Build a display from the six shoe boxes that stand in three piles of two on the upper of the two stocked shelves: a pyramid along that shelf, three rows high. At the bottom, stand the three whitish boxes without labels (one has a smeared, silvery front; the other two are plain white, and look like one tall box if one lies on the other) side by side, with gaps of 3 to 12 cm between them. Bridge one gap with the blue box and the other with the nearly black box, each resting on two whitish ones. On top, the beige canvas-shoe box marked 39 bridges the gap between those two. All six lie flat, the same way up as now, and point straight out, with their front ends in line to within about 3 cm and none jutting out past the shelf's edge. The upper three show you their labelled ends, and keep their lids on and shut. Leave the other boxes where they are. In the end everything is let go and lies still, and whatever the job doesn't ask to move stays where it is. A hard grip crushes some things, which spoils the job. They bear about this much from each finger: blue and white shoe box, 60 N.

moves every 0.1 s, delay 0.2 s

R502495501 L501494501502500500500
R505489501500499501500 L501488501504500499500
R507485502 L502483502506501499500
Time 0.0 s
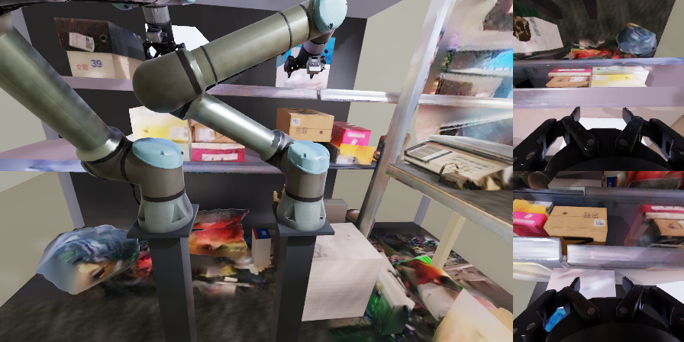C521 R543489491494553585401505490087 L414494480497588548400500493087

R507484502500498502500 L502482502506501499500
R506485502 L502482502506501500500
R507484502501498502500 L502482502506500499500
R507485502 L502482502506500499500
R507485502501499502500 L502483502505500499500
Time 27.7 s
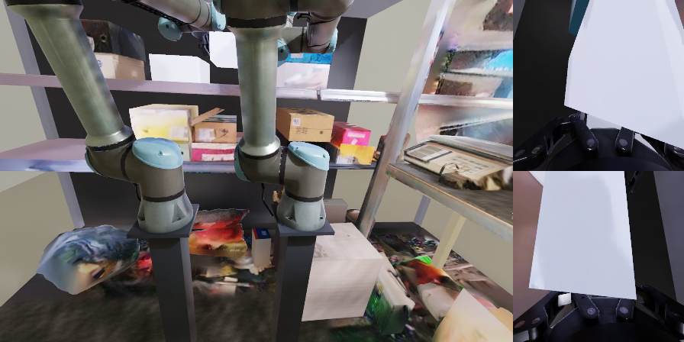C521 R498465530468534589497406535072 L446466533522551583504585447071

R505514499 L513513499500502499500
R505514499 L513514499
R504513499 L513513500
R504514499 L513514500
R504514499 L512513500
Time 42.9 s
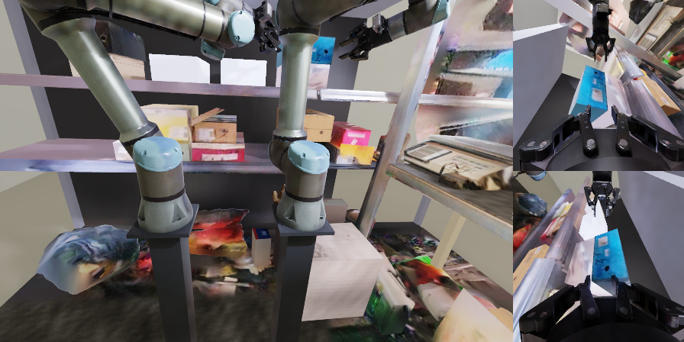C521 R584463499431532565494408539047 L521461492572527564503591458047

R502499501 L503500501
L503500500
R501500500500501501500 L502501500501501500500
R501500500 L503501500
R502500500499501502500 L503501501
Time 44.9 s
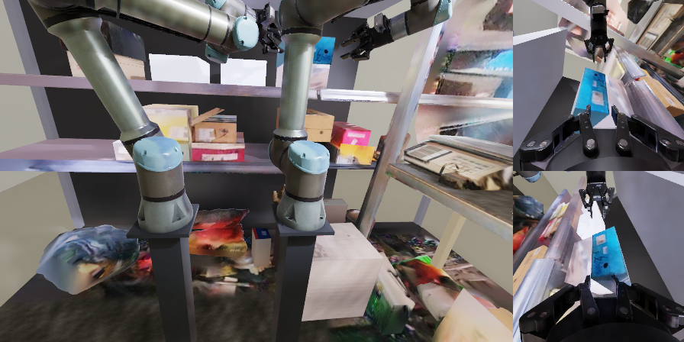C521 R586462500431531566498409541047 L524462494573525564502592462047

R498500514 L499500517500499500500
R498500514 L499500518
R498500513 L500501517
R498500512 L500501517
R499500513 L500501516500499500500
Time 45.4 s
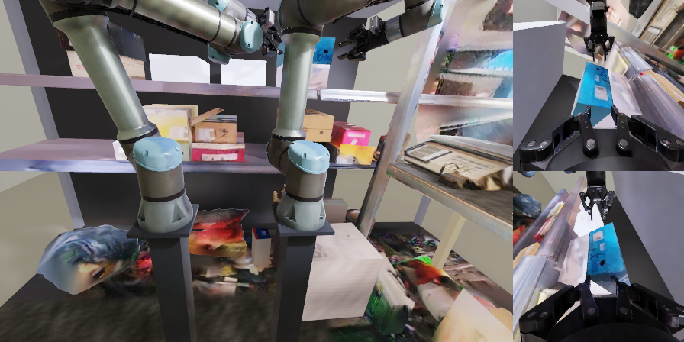C521 R585462506431530565499408540047 L523462502572525564502593463047

R499500514 L500500517
R499500515 L500500517
R499500515 L500500517
R499500516 L500500517
R498500517 L501500517500499501500
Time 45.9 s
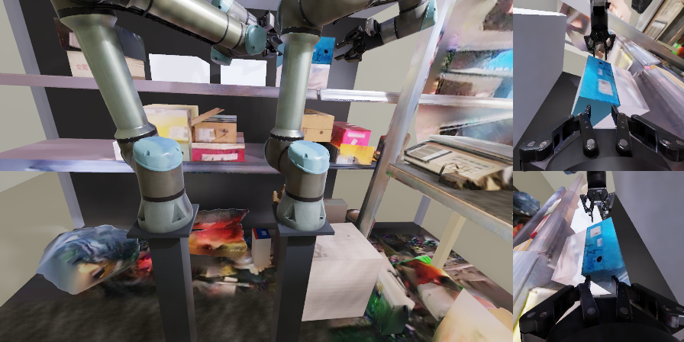C521 R584462512431530565499408540047 L523462509572525565502593463047

R498500517 L500500518
R498500517 L500500517
R499500517501500500500 L500501518
R498499517 L501500517
R499499516 L500501517
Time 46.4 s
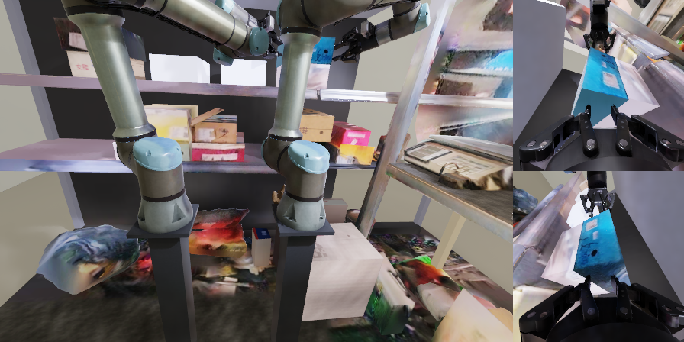C521 R583462519431530566499408540047 L524462516571525566501593463047

R498500516 L500500516
R499500517 L500500517500499500500
R498500517 L500500517
R499500517 L500500517
R498500517 L500500517
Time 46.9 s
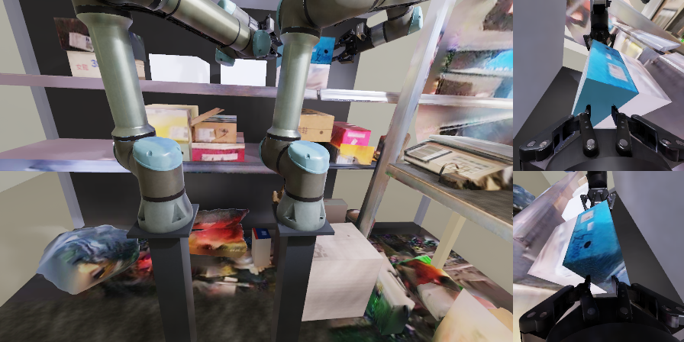C521 R582462527431529566498408539047 L524462524571525566502593463047

R498500517 L500500518
R498500517501499500500 L500501518500499501500
R499500516 L500501517
R499500516 L500501515
R499500514 L500501515
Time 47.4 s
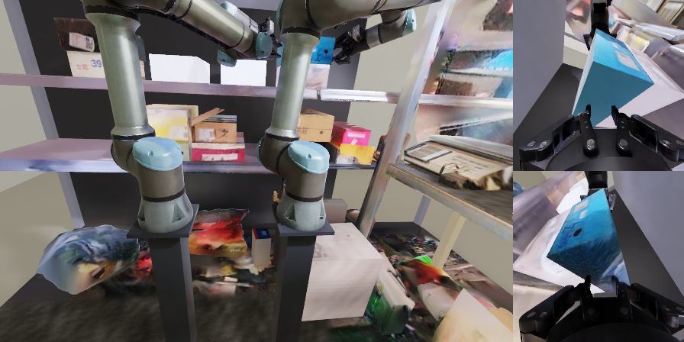C521 R582462534430529566498408539047 L524462531570525567502593463047

R499500514 L500501514
R499500512 L500501513
R499500512 L499501512
R499500507 L500501507
R497500503500499501500 L502501504
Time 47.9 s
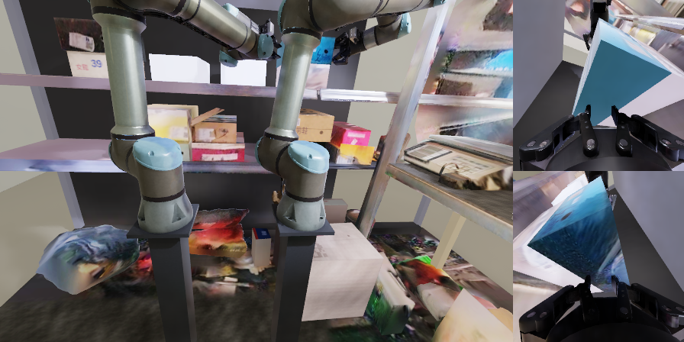C521 R581462540430529565498408538047 L524462537570526567501593463047

R495500500 L505501501500499500500
R494500500 L506501500
R496500501 L505501499
R496499500500499500500 L504502499
R495499499 L504502498
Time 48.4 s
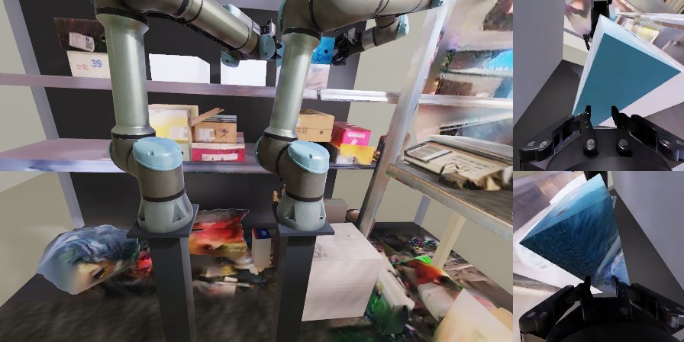C521 R580462541429528565499408538047 L525462538569525568502593463047

R495498499 L504500498
R495498500 L504499498
R495492500 L504493498
R495486500499498500500 L504487498
R495482500 L504483497
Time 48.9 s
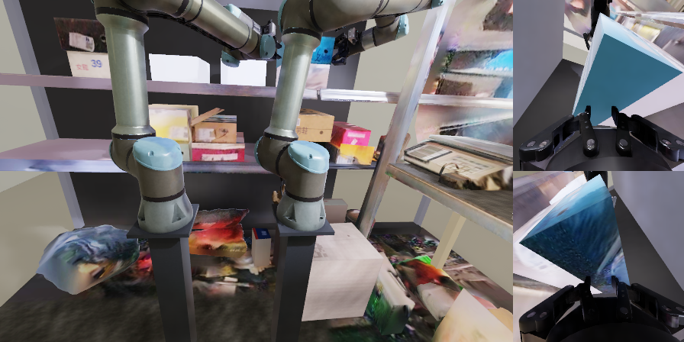C521 R580462541429528565499407538047 L525462539568526568502593463047

R495488500499497501500 L504488498
R495494499 L504494498
R496499499 L504499498
R496500499 L504501498
R496500499 L504501498
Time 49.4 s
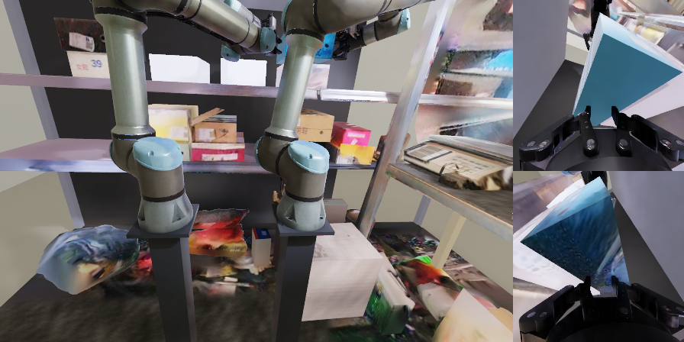C521 R580457541428527564499408538047 L525457539568526568502593463047

R496499500 L504501498
R496499500 L504501498
R496499500 L504500498
R496499500 L504501498
R496499500 L504501498
R496499499 L504501498
R496500499 L504501498
R496500499 L504501498
R496500500 L504501498
R496499500 L504501498
R496499500 L504501498
R490499499 L498500497
R484499499 L492500497
R479498499500498500500 L487500497
R479498499 L487500497
R479498499500497500500 L487500497
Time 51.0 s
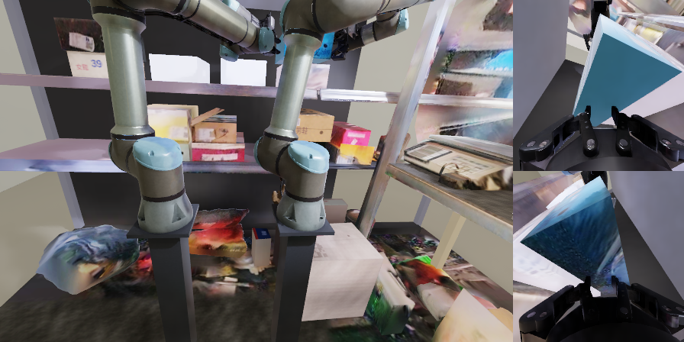C521 R577457541428527563499408538047 L523457538568526568502593463047

R479498499 L486500497
R478498499 L486500497
R478498498 L486500497
R478498498500498500500 L486500497
R479498499 L486500497
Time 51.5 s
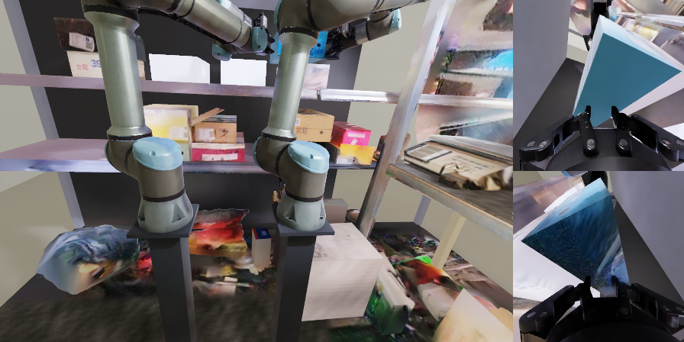C521 R570457541426527562498408538047 L516457538568526568502593463047

R478498499 L486500497500500500500
R480498499 L487500497
R480498498500498501500 L487500497
R480499499 L487501497
R479499499 L486501497500500500500
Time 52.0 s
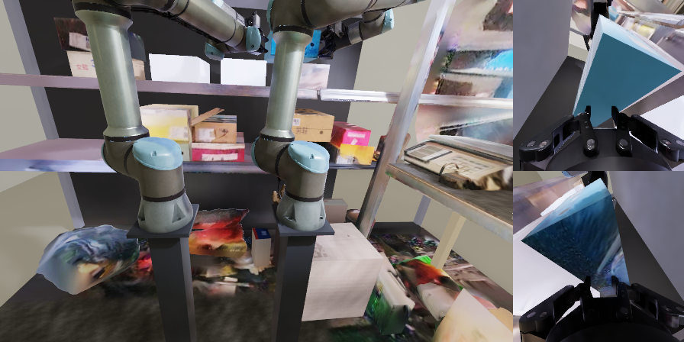C521 R563457541425527561497408538047 L508456537568525569502593463047

R479499499 L486501497
R479499498 L486501497500499500500
R479499498 L486501497
R479499499500498500500 L486501497
R479498499 L486500497500500500500
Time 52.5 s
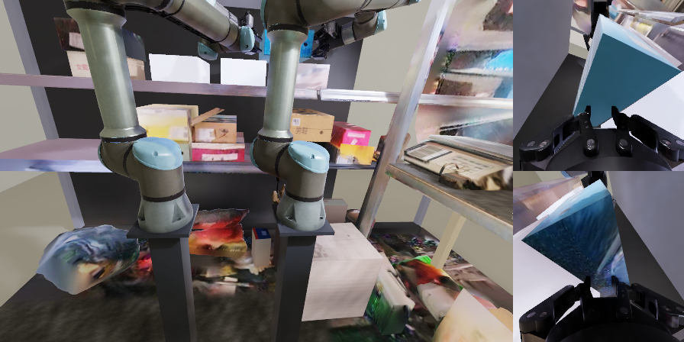C521 R555457541424526560498407538047 L501457537567525570503593464047

R480500499 L487501497500499500500
R480501498 L487502497500498501500
R480501498500498500500 L486503498
R484505499 L490507498
R489509499499497500500 L495511498
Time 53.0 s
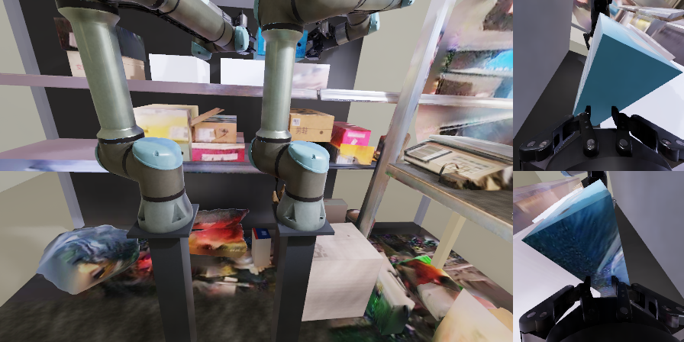C521 R548458541424526559497407538047 L494457536565526572503593464047

R494511500 L501512498
R495509499 L502510499
R497507500 L502508500
R499505499 L501506500
R503501500500499501500 L496503500
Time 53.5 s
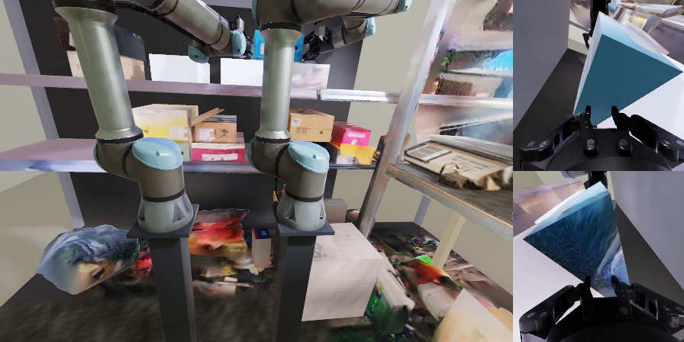C521 R545461541422527557497408538047 L491461536564526572503593464047

R507501500500498501500 L492503500
R507500495 L494502494499501499500
R505501489 L498502488
R502500484 L501500483
R501500483 L501500483
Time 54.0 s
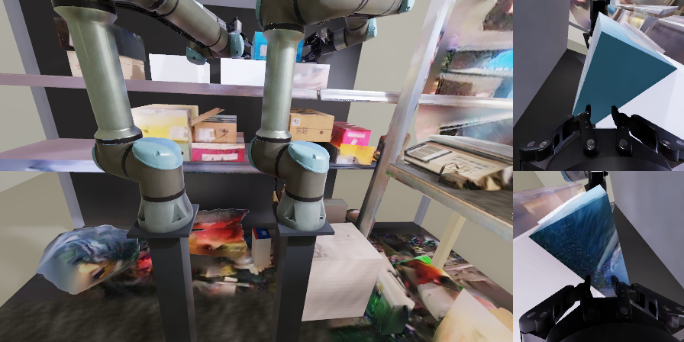C521 R547462540421526556497408538047 L489462535565526571503593463047

R501500482 L501500483
R501500483499499500500 L502501483500501500500
R502500483 L502501483
R501499485 L501501485
R502500484 L501500485500501499500
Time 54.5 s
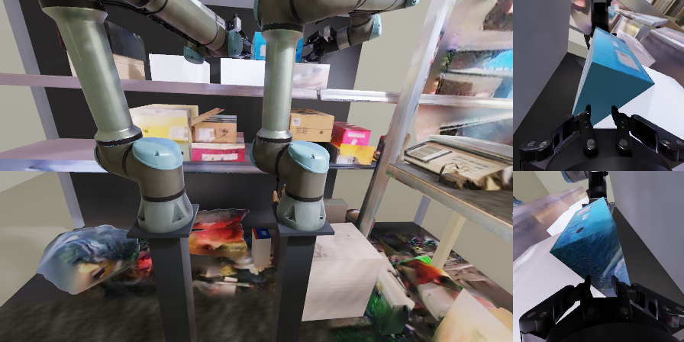C521 R548462532421526555497408539047 L490462527566526571503593463047

R501500484 L501501485
R502500483 L502501483
R501500483 L502500483
R501499483 L501500483499501500500
R501500483 L501501484
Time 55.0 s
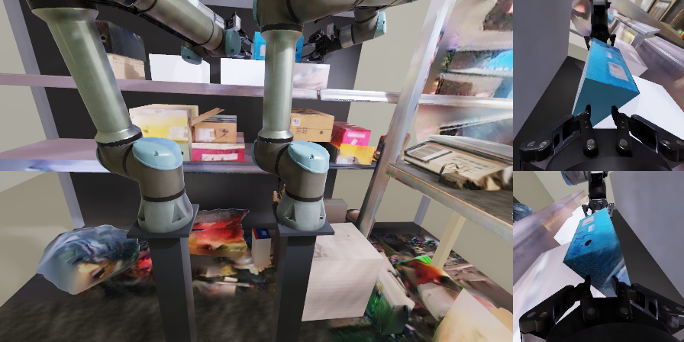C521 R548462525421526555497408539047 L491462520567525570503593464047

R502500483 L502501483
R501500484499500500500 L502501485500501500500
R501500484 L501500485
R501500484 L501501485
R502500483 L502501483
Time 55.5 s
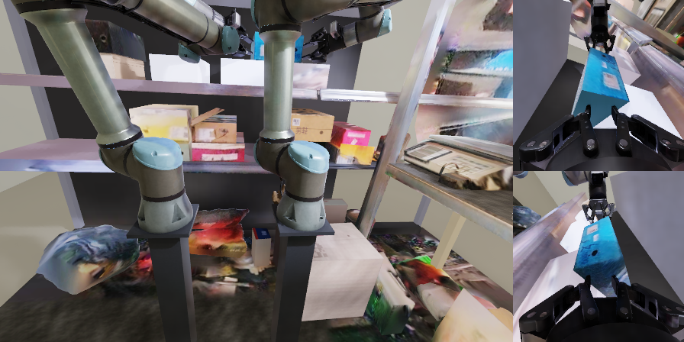C521 R549462518421526555497408539047 L491462513568525569503593463047

R501499483 L502501484500501499500
R501500483 L501501484
R501500483 L501501484
R501500484 L502500485
R501499485 L502501487
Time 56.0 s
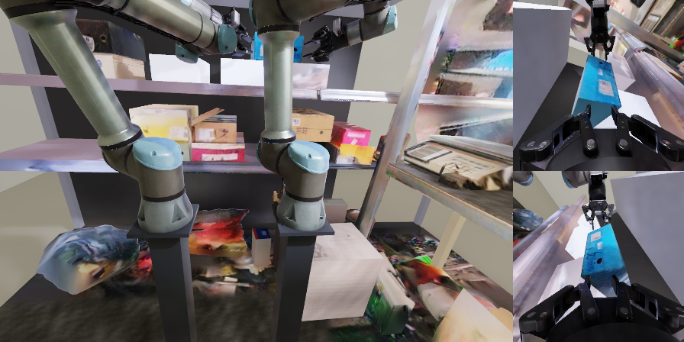C521 R550462511420526555497408540047 L492462506569525568503593463047

R501500490 L501501491
R501500491499500500500 L500501491
R500500491 L500501492
R500500489 L501501491
R501500490 L501501492499501500500
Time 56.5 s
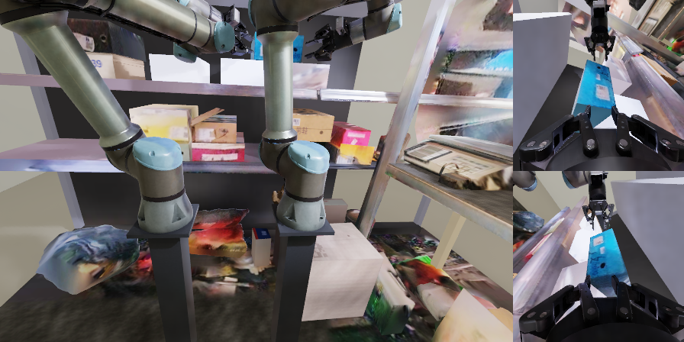C521 R550462505421527554497408540047 L492462500569524568503593463047

R501500492 L501501492
R501500493 L501501493
R500500493 L500501494
R500500493500501499500 L500501495
R500499494 L500501495
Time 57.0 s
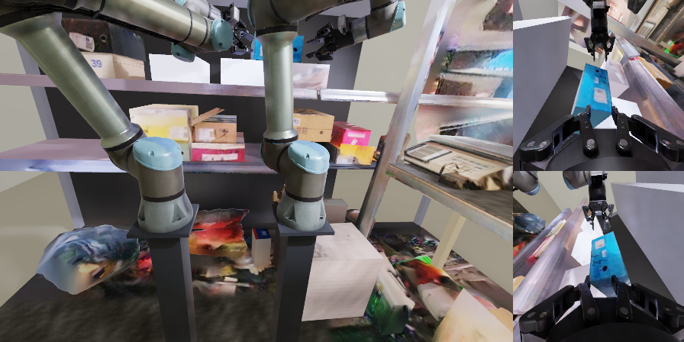C521 R551462502421527554497409540047 L493462497570525567503593463047

R500500495 L501501496
R500500496 L501501496
R500500496 L501501497
R500500496 L500501497
R500500496 L500501497
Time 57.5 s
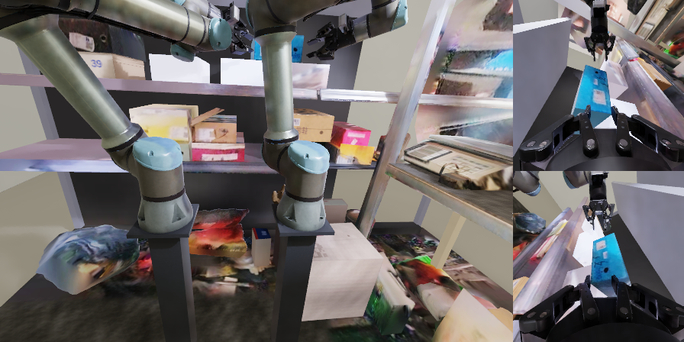C521 R551462499421528555496409540047 L493462495570525567503593463047

R500500497 L500501497
R500499497 L500501497
R500500497 L500501498
R500500497 L500501498
R500500497 L501501498
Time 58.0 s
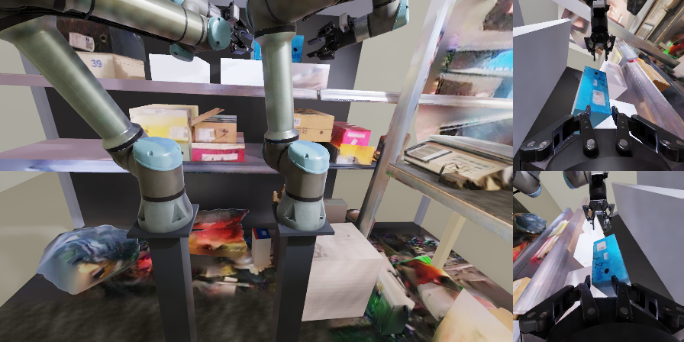C521 R551462498421528555496409540047 L493462494570525567503593463047

R500500497 L501501497
R500500496 L501501497
R500500496 L500501497
R500499497 L500501498
R500500498 L500501498
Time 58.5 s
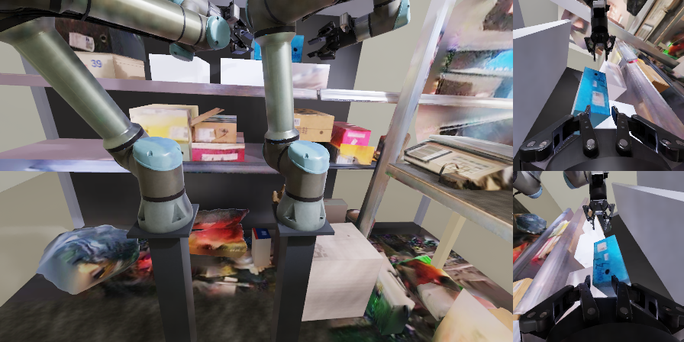C521 R551462497421528555496409540047 L493462492570525567503593463047

hold
hold
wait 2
R494498499 L495501500502501502500
R488497498501499498500 L490501500504502504500
R483497497502499497500 L486501499506502505500
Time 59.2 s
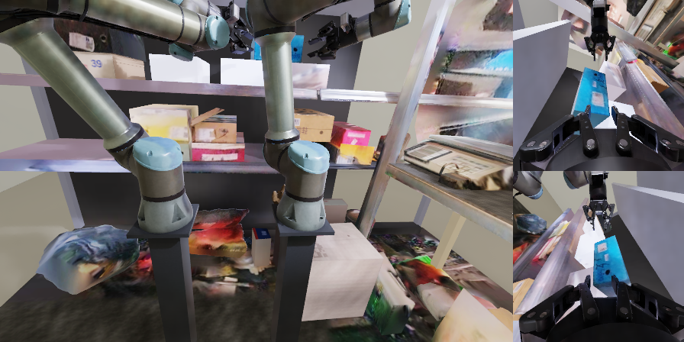C521 R551462496421528555496409540047 L493462492570525567503593463047

R483497497503498497500 L486501499506502505500
R484497497503498497500 L487501499505502505500
R485497498502498498506 L486501499505502506505
R484497498501499498506 L485501499505502506505
R484497498501499498505 L484499499506502506505
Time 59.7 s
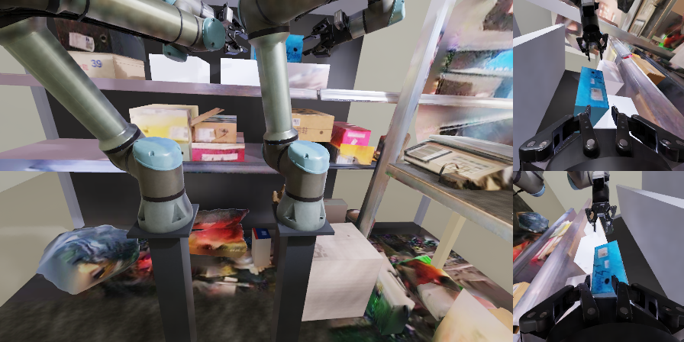C521 R544461495421529554492408537047 L488463492570525567495595470047

R483497498 L484501500505501505500
R483497499501499498500 L484501500505501505500
R484497499 L485501500505501505500
R484497499500499498512 L485501500505501505513
R484498499500499499512 L486501500504501505513
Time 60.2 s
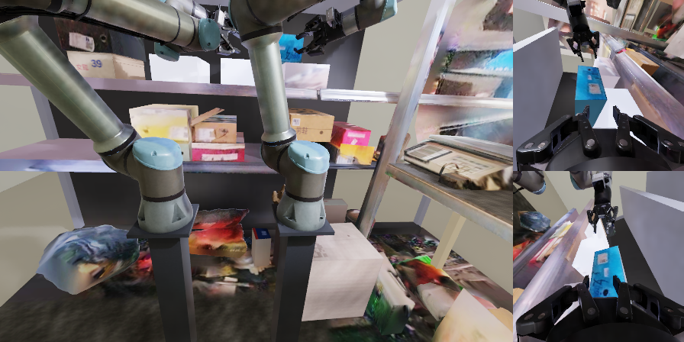C521 R537460494421530554488407536053 L481463491569526568486597478052

R483498499500499498512 L485501501503501505513
R483498499 L486500501503501505500
R483498499 L486500501503500505500
R483498499499500499500 L486500500504500504500
R484498499 L486500500504501504500
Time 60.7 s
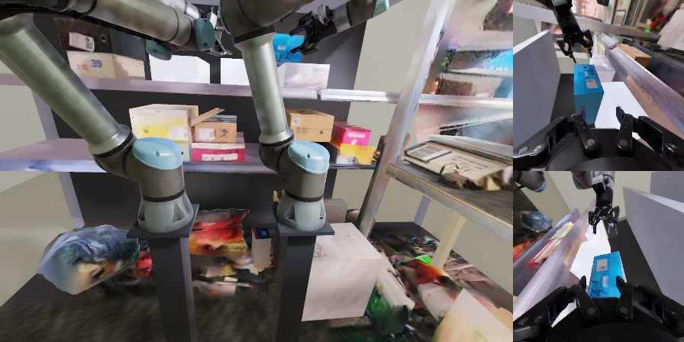C521 R530459493421532553486408535065 L474464491568527568478596484065

R485498499 L487500500504501504500
R485498499499499499507 L488501501502500504506
R484498499499499499507 L488499501501500504506
R483498499499499499507 L488498501501500504506
R483498500 L488498501502500504500
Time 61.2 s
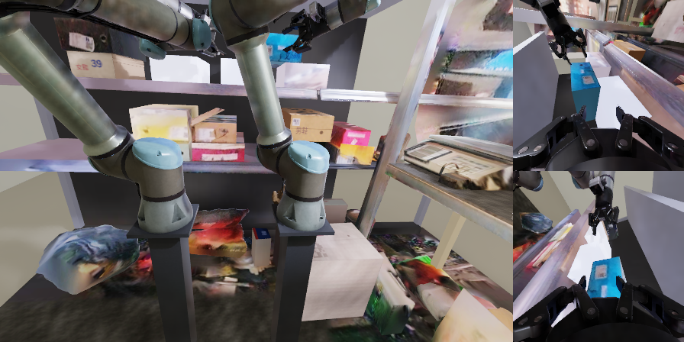C521 R523458493422534552484408536069 L469464492567528569472595488068

R483499500499500499500 L488499501502500504500
R483499499 L487499500502500503500
R483499499498500499500 L487499500501500504500
R484499499 L488500501501500503500
R484499499 L488499501501500504500
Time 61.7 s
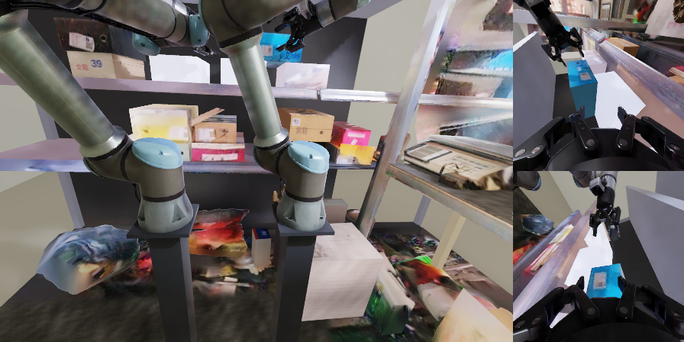C521 R515457492422536551482409537072 L463464492565531569466594491071

R484499499499499500500 L488499500501500504500
R483498499 L488498500501500504500
R483498499498499499500 L487498499501500504500
R483498499 L487498500501500504500
R483499499 L487498500501500504500
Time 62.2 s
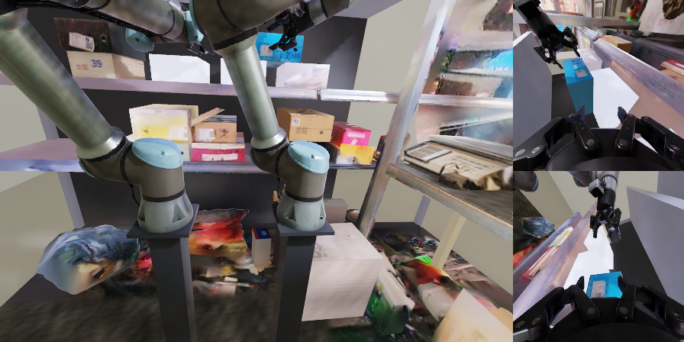C521 R508457492422538550482410539072 L458464492563534570460591492071

R483499499499500500500 L488498500501500504500
R484499498 L488499500501500503500
R484498499498500500500 L488499500502501504500
R483498499 L487498499502501505500
R483498499 L486498499503501506500
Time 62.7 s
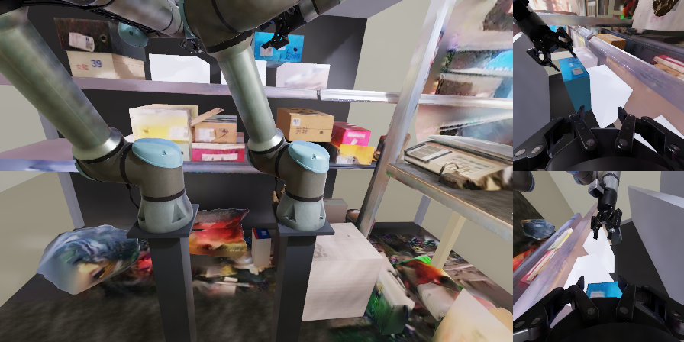C521 R501456491422539549481411541072 L452464492561537570455589493071

R483499498499500500500 L486498499503500505500
R483498498 L486498499503500505500
R483498498498499500500 L486498499502500505500
R484498499 L487498499502501505500
R484498499 L486498498504501505500
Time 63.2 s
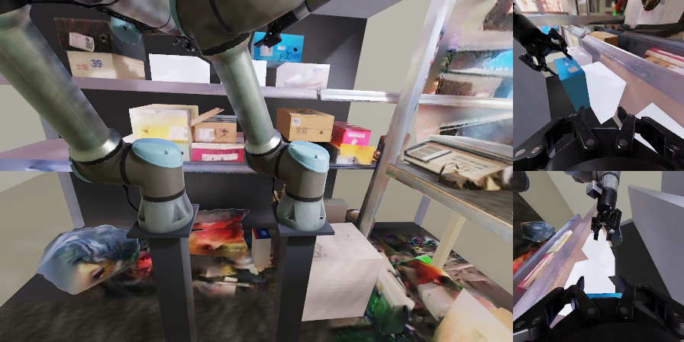C521 R493455491422540548480412542072 L446464491559539571448585496071

R484499499 L486499498504501506500
R483498498 L484499498505501507500
R483498498499500500500 L484499497504501507500
R483497498 L484498497505501507500
R484498498 L486498498504501506500
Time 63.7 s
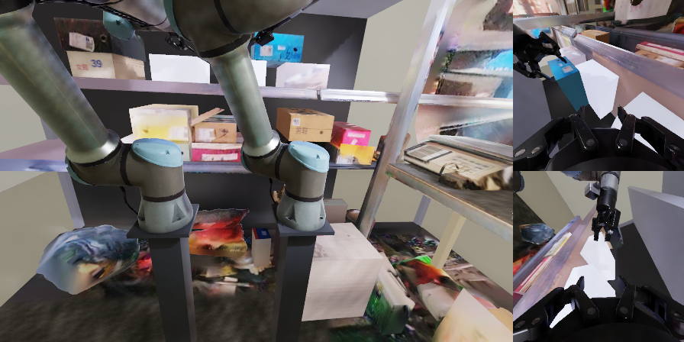C521 R486454490422541547480412543072 L440463490556540572440580502071

R484499498499499500500 L485498498505501507500
R483499498 L484498497504501507500
R483498499 L483499497505501508500
R484499499 L484498496505501507500
R484498498499499501500 L485498497505501507500
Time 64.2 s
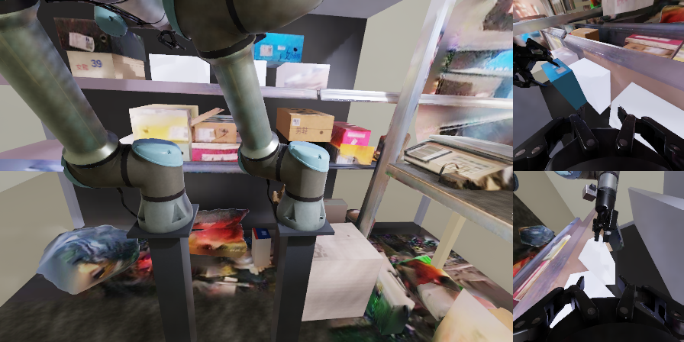C521 R479453489422542546479413544072 L433463489553541574432573508071

R483499498 L484499497504501507500
R483499499 L483498497504501508500
R483500499 L483499497504501508500
R484500499 L483498497504501507500
R484500499500499500500 L484499497504501507500
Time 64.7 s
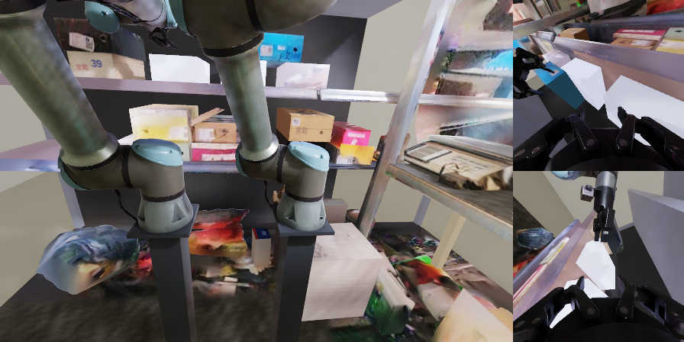C521 R471453488421541545480413544072 L426463488549542576424564514071

R485501499 L484498496504501507500
R484501499 L484499496503502507500
R484501499499499501500 L483498496503502506500
R484501499 L483499497503501506500
R484501499 L484499497503501507500
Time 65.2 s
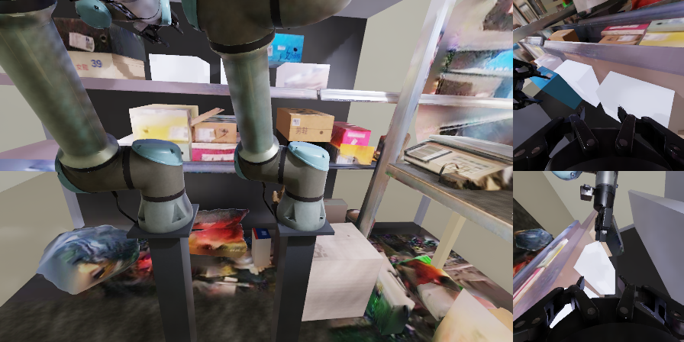C521 R464452488421541545479412544072 L419462486546543578418554519071

R485501499 L484499497503501507500
R485501499 L484498496503501506500
R486502499 L484499496503501506500
R485502499498500500500 L484498496503501506500
R485502499 L483499497503501506500
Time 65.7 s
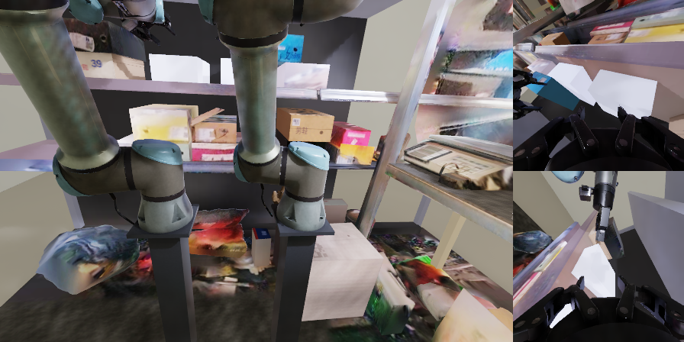C521 R458452487420541544479413544072 L412462484543544579414545522071

R485501499 L483499497503501506500
R485501499 L483499497503501506500
R486502499499500501500 L484498496503502506500
R486502499 L484498496503502505500
R486502499498500501500 L483499497503502505500
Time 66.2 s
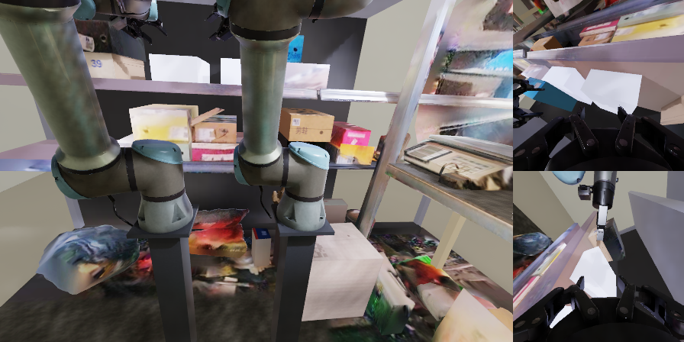C521 R451453486420541543480413545072 L404462483540544580410536526071

R486503499 L483499497503501506500
R486503499497501500500 L483499497502501506500
R486501498 L484499496502501506500
R486501498 L483499497503501505500
R487501499499500501500 L483499497503501505500
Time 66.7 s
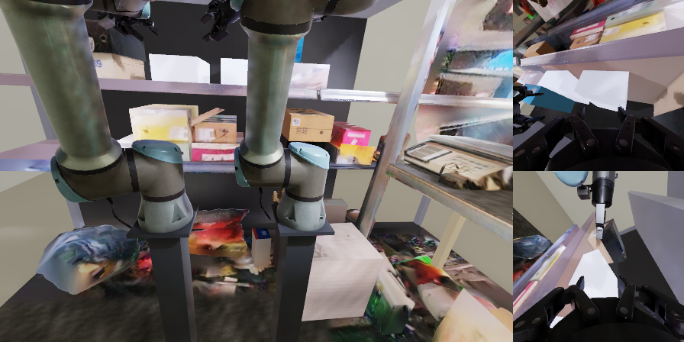C521 R445454486420542543480414547072 L397462481538545581408526529071

R487501499 L483498497503502506500
R486501499498501500500 L484499497503502506500
R486502498 L483499497503502506500
R485501499498501500500 L483499497503502506500
R486501499 L483498497503502507500
